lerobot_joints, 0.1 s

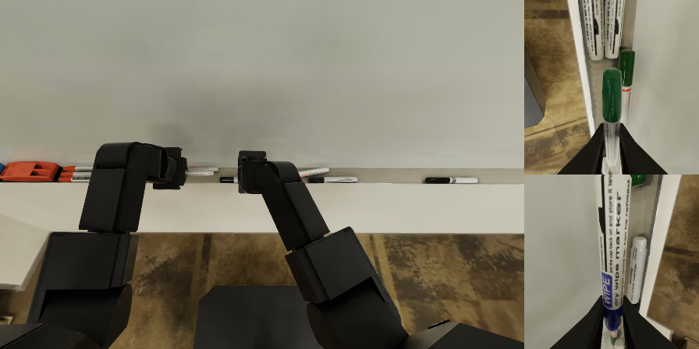R joints -14 -15 22 -80 -121 -56 -41, 545 59 70, 55 11 -83, -84 2 -55, 18. L joints 14 -14 -2 91 114 81 3, 542 243 64, 40 -13 -91, 92 -1 40, 15. Torso joints 0. Base. Camera 218 26 622, 50 0 -87, 0 -100 0
{"right_j1.pos": -13.7, "right_j2.pos": -14.8, "right_j3.pos": 22.0, "right_j4.pos": -79.8, "right_j5.pos": -120.9, "right_j6.pos": -55.8, "right_j7.pos": -41.1, "right_grip.pos": 18, "left_j1.pos": 14.5, "left_j2.pos": -13.7, "left_j3.pos": -2.0, "left_j4.pos": 90.5, "left_j5.pos": 114.3, "left_j6.pos": 80.7, "left_j7.pos": 3.2, "left_grip.pos": 15, "t1.pos": 0.0, "forward.pos": 0.0, "left.pos": 0.0, "turn_left.pos": 0.0}

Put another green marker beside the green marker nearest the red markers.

{"right_j1.pos": -14.6, "right_j2.pos": -15.1, "right_j3.pos": 22.4, "right_j4.pos": -77.7, "right_j5.pos": -120.7, "right_j6.pos": -54.9, "right_j7.pos": -40.9, "right_grip.pos": 4, "left_j1.pos": 14.8, "left_j2.pos": -13.7, "left_j3.pos": -2.3, "left_j4.pos": 89.6, "left_j5.pos": 114.3, "left_j6.pos": 80.4, "left_j7.pos": 3.1, "left_grip.pos": 7, "t1.pos": 0.0, "forward.pos": 0.0, "left.pos": 0.0, "turn_left.pos": 0.0}
